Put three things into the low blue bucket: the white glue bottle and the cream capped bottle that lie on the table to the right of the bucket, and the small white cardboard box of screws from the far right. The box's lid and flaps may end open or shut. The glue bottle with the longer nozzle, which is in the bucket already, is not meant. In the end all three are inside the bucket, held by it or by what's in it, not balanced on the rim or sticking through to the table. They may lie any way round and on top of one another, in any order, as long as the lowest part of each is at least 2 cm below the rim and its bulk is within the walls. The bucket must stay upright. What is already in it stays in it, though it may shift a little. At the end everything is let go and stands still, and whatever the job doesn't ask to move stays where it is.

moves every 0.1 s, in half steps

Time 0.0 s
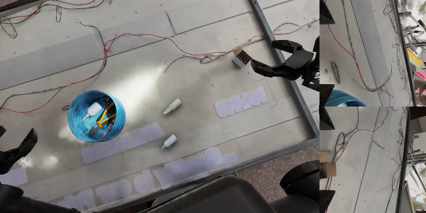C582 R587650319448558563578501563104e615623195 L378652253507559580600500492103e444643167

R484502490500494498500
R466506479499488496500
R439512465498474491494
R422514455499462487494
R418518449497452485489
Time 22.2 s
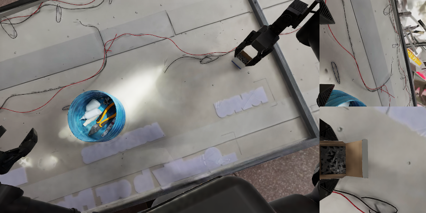C582 R591687324480596481431500573057e610598264 L378652253507559580600500492103e444643167

R498502500500500500487
R498502500500500500487
R498502500500500500487
hold
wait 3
R496480499
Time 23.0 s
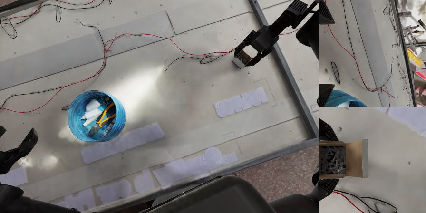C582 R591687324480596481431500573058e611598263 L378652253507559580600500492103e444643167

R495460497
R480436491
R464420485
R429418471501498502490
R408422462501500504490
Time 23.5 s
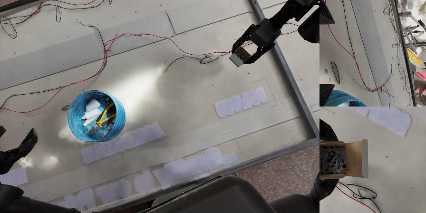C582 R582672321479596481432500574058e621592257 L378652253507559580600500492103e444643167

R392436453501500506490
R386444452
R381454449501500504490
R378460450500500508490
R378466450500500508490
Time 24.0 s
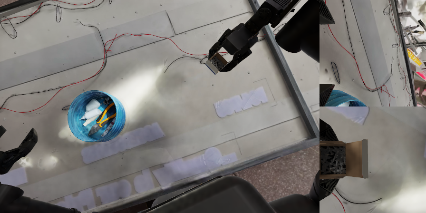C582 R553660308474595481434497575058e624588255 L378652253507559580600500492103e444643167

R372468449500502508490
R370472448500502508490e464546522
R370476448500500508490e453554526
R369478446500500510490
R371480446500502508490
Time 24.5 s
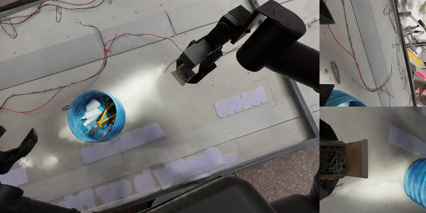C582 R518654295467593482438493578057e612600262 L378652253507559580600500492103e444643167

R371480446500502508490
R369480446500500508490
R369482446500500508490
R369482446500500508490
R371484444500500508490
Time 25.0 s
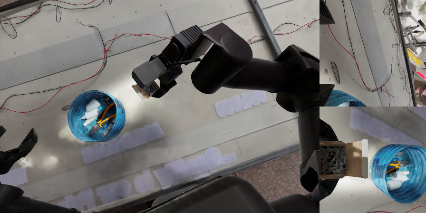C582 R488651283461590483441490580057e591609270 L378652253507559580600500492103e444643167

R371484446501500506490
R373488447501500504490
R374490449501500504490
R389494455
R405496461
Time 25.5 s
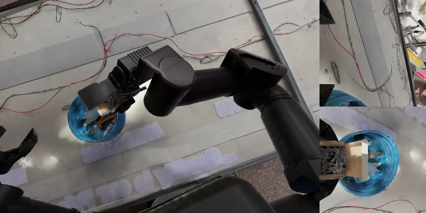C582 R454649269457589484443487581057e560612273 L378652253507559580600500492103e444643167

R426498472501500502490
R445500479
R474502490
R492500498
R499498504
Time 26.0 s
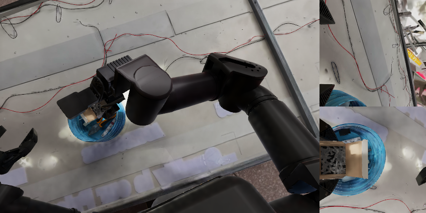C582 R445650265456588484443486581057e550612271 L378652253507559580600500492103e444643167

R501498504
R501496504
R499498504
R500498502
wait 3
R492514498
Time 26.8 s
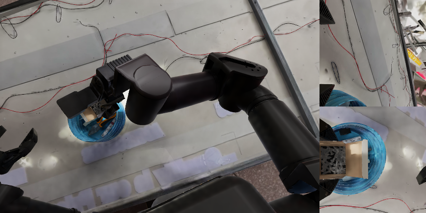C582 R445650266456588485443486581057e550612271 L378652253507559580600500492103e444643167

R483528494
R474550488
R467564482
R470566480
R472562481
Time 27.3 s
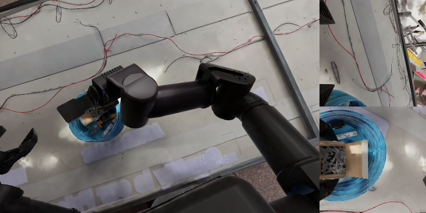C582 R438662264455588485443485581057e546617266 L378652253507559580600500492103e444643167

R477554486e484506488
R480546487e487502495
R485532492
R487524493
R494516492498498500517
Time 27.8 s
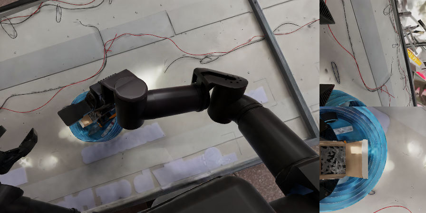C582 R434671262456588485443485581058e543618264 L378652253507559580600500492103e444643167

R499508494498498500517
R501502496498500500514
R500502498500500500506
hold
R500504498
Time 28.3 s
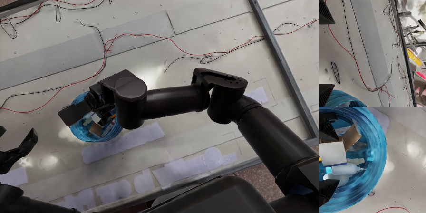C582 R433671262455588484443486581073e543618264 L378652253507559580600500492103e444643167

hold
hold
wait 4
R508484502
R516470504
R526448512
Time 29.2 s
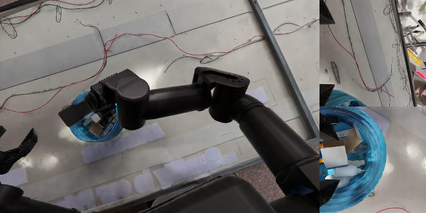C582 R436668261456588484442486581073e545617266 L378652253507559580600500492103e444643167

R535434519
R547418526
R557410526e543454545
R555420528502500500523e544456541
R553430529502500500523
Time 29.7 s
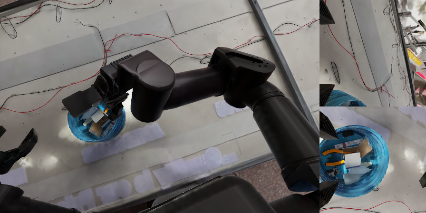C582 R447651266456588483442487581078e553610274 L378652253507559580600500492103e444643167

R544450523502502500526
R534462521501502502515
R519480509500500502507
R505492505
hold
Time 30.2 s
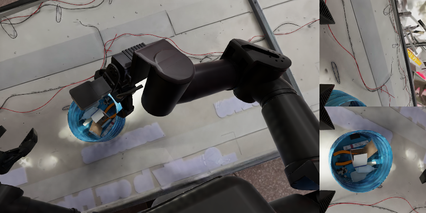C582 R455644269456588484443486581104e559606276 L378652253507559580600500492103e444643167

hold
hold
hold
hold
hold
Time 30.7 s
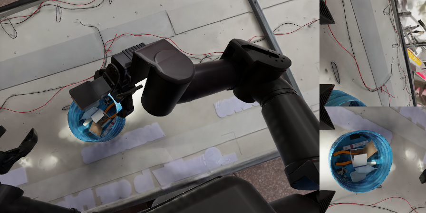C582 R455643269456588484443486581104e559606276 L378652253507559580600500492103e444643167

hold
hold
hold
hold
hold
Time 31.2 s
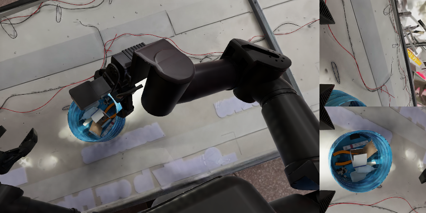C582 R455643269456588484443486581104e559606276 L378652253507559580600500492103e444643167

done
